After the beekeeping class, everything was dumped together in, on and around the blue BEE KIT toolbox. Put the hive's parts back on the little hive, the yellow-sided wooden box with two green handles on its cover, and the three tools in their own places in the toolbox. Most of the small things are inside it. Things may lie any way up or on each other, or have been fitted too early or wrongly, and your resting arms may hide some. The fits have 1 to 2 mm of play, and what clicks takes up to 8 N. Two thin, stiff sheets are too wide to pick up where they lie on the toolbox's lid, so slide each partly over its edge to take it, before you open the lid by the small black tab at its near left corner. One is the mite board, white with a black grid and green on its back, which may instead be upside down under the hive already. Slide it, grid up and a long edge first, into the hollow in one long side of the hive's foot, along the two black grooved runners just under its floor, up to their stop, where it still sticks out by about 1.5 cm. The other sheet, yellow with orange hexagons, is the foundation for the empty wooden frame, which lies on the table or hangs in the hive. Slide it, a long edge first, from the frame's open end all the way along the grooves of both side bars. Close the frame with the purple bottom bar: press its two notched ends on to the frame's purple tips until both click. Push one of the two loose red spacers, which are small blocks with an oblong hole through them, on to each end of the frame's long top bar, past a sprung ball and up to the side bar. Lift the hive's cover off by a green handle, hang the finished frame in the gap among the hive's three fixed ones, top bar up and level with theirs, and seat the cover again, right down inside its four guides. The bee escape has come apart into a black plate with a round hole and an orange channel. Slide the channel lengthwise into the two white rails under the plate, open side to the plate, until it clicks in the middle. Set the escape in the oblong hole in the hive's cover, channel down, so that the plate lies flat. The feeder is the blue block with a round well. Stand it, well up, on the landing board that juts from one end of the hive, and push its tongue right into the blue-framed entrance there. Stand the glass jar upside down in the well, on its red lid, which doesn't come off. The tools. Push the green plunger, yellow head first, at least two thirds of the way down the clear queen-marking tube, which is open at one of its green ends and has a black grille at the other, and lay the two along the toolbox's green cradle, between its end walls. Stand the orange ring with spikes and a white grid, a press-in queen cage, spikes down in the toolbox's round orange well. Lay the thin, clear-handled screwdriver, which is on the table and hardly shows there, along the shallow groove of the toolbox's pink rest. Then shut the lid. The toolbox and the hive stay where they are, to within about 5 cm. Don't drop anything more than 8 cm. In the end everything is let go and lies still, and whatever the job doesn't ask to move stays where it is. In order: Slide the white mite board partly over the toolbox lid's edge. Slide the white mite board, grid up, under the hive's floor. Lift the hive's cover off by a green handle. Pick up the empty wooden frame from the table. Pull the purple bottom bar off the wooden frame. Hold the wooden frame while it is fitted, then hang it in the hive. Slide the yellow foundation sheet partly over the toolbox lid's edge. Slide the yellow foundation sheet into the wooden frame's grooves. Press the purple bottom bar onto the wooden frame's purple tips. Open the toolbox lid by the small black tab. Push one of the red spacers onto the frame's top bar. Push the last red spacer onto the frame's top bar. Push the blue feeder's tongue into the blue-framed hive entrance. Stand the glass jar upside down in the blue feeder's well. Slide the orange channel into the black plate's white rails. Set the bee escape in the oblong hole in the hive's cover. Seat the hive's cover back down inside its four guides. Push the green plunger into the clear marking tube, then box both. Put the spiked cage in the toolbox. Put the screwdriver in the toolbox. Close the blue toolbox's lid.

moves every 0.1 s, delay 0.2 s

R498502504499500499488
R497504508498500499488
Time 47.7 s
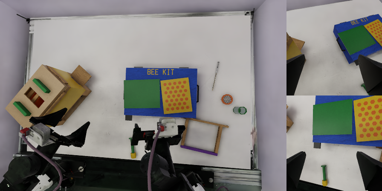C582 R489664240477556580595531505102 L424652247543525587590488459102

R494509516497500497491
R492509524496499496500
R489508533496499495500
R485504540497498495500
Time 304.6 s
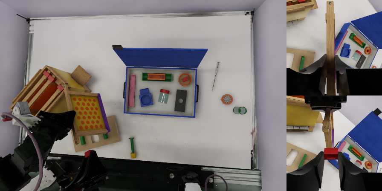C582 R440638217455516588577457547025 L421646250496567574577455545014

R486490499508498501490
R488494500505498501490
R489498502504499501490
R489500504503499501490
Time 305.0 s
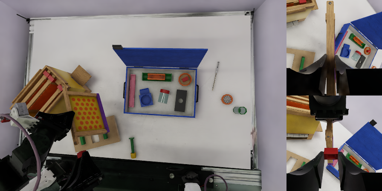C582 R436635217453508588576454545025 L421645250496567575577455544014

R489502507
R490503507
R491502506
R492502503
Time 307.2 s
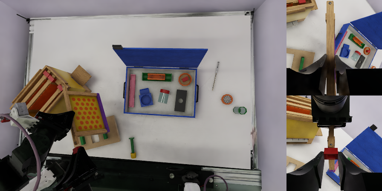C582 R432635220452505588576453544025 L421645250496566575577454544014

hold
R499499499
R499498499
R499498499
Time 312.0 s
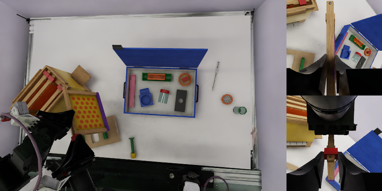C582 R429638229452506587575452545025 L421646250496567575577455545014

R499496499 L496497502
R498496500 L494497503
R498496500 L495497503502498501490
R497496500 L495497503502498501490
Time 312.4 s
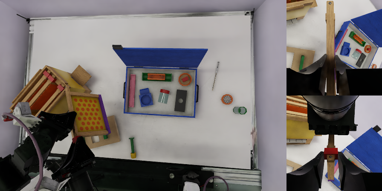C582 R430638227453508588575452545025 L422646249498568574578455544014

R497496500 L495497503
R498496500 L495497503
R498496500 L496497503
R499497500 L497498502
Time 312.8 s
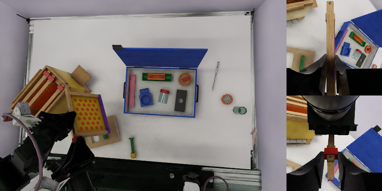C582 R430638227453508588575452545025 L422646249498568574578455544014

R499497500 L497499502
R499497500 L498499502
R500497500 L498499502
R500498500
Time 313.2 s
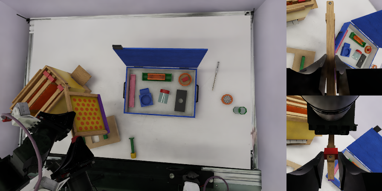C582 R429638228453508588576452544025 L421646249497567574578455544014

R501498500
R501498500
R501498500
hold
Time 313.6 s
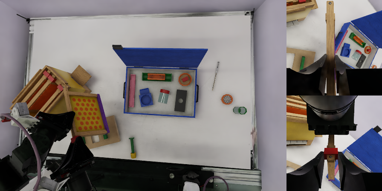C582 R429637228453507588576453544025 L421645249497567574578455544014

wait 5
R501499500500500501514
R501499500500500501514
R501499500500500501513
R502502500
R502504500500500497500
R502505500500500497500
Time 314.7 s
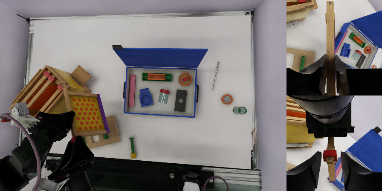C582 R429636228453505588578455544038 L421645249497567574578455544014

R502505500500500497500
R503504498500500497500
R504503497500500497500
R505502495500500497500
R507500495
R506500495
R505501495
R503502496
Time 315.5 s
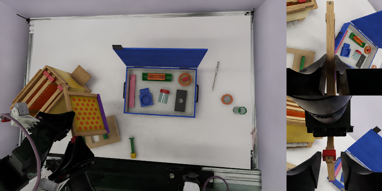C582 R429636228453505588578455544038 L421645249497567574578455544014

R503503497
R503503497
R503503497
R503502497
R503502498
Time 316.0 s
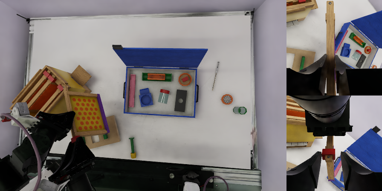C582 R430635227453506588578455544038 L421646249497567574578455544014

R502502500
R501502500
R500503500
R499503500
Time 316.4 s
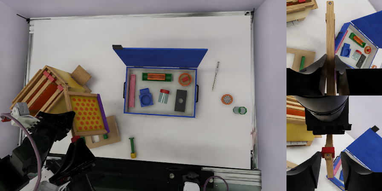C582 R430635226454506588578454544038 L421645249497567574578455544014

R499503500
R499503500
R499503500
R499502500
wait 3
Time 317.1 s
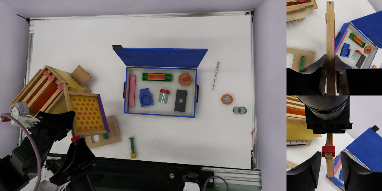C582 R431636226454506589577454543038 L421645250497567574578455544014

R501498496
R502497492
R502496491
R504495491
R506493493
R507491493
R507490492
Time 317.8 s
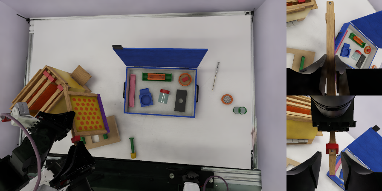C582 R430636224453507588576452544038 L421645250497567574578455544014

R507490492
R507490493
R506490496
R505491498
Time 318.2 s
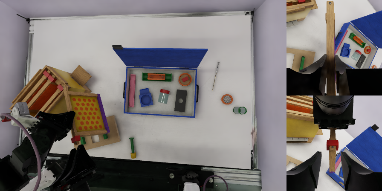C582 R431636221453507588575452544038 L421645250497567574578455544014

R504491500
R503491500499501503500
R503492500499500503500
R502491500499500503500
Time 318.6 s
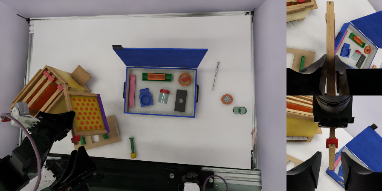C582 R432635220453507588575451544038 L421645250497567574578455544014

R502490500499500504500
R501490500499500504500
R500493500499500503500
R500497500
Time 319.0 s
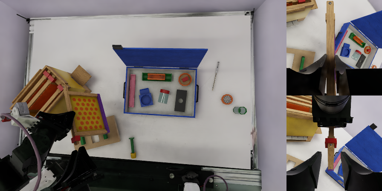C582 R432634220454507588576451544038 L421645250497567574578455544014

hold
R499503500
R499502500
R499502500
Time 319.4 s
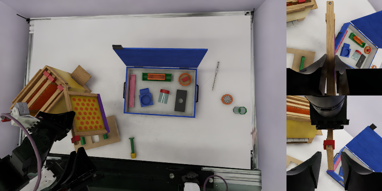C582 R432633220454507588577454544038 L421645250497567574578455544014

R499502500
R499502500
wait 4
R503504499500502500494
R507507498499504501494
R516514498497509503500
R524521498496513505500
R535528499494518507500
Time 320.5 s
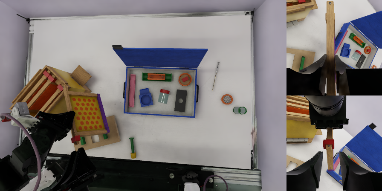C582 R433633220455507589578455543033 L421645250497567574578455544014

R542530501493521509500
R546531506493523510500
R548532510493525510500
R539528510495521507500
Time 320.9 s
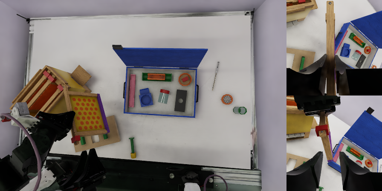C582 R439638219465509593585461536033 L421645250497567574578455544014

R539529517495520506500
R539528522496520506500
R539526525496520506500
R540526527496520505500
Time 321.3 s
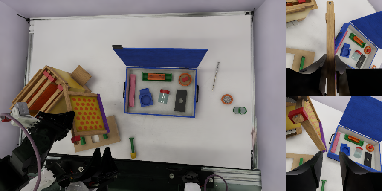C582 R450646220482513598594473521033 L421645250497567574578455544014

R539526528496519505500
R537525529497519505500
R537526530496519505500
R536530529496518504500
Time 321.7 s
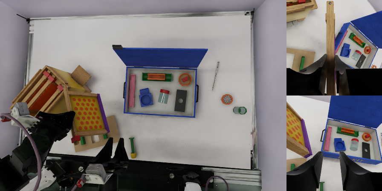C582 R460652228499517599598483504033 L421645250497567574578455544014

R534532527495516502500
R533535527494516502500
R532535527493515503500
R530534527493515503500
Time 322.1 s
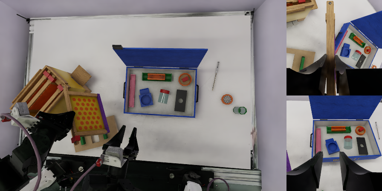C582 R471657237516520597599492486033 L421645250497567574578455544014

R531536527492515503500
R530536527492515503500
R530536526492515503500
R531536526491515503500
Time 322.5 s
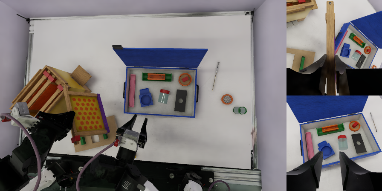C582 R481662246529526592595499470033 L421645250497567574578455544014

R531536526491515503500
R530535525491514503500
R530534525492514504500
R529532526492515505500
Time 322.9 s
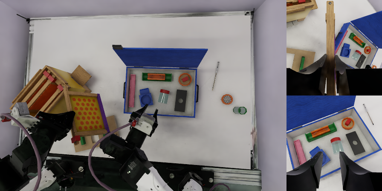C582 R490670255542534584589503455033 L421645250497567574578455544014

R528530526493514506500
R527528528493515507500
R527526528494515508500
R525522528495515508500
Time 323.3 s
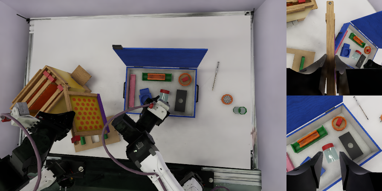C582 R500678262552542574580504441033 L421645250497567574578455544014

R527525527494515507500
R529526526493515507500
R526524522493513505500
R527525521492513506500
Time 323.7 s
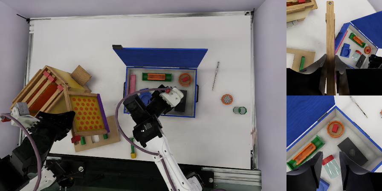C582 R508683270559548565571509430033 L421645250497567574578455544014

R527525521492514506500
R521521515493511504500
R522522513493510504500
R520522508493509503500
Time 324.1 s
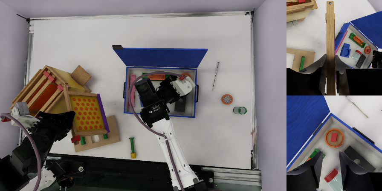C582 R516689280564556553558512419033 L421645250497567574578455544014

R516517507494507502500
R514519507494507502500
R514520504494506501500
R512517503494505501500
